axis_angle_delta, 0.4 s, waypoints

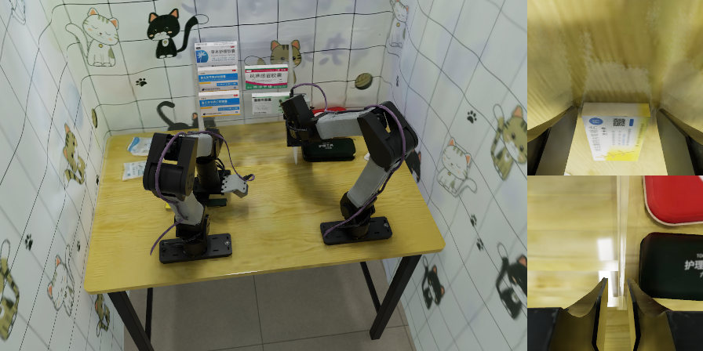R 319 -105 87, 77 -1 -64, -2 -100 0, 19. L 162 202 16, -1 -7 -100, -98 19 0, 78. Camera -692 134 1069, 66 -9 -74, -13 -99 0

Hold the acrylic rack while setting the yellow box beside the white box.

right position: -0.1 -0.1 0.2; rotation: -0.10 0.99 0.12 0.1; gripper: 0.0
left position: 0.0 0.0 0.0; rotation: -0.40 -0.32 -0.86 0.1; gripper: 7.7
